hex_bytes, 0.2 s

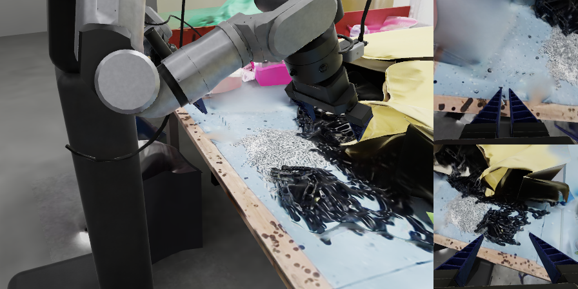R 228 341 670, 45 81 36, 62 0 -78, 103. L -40 516 1123, 55 82 16, 49 -16 -85, 17. Camera 556, 0 50 87, 100 0 0

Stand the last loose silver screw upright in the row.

8008008008008008000007D17E47CA877669711D35
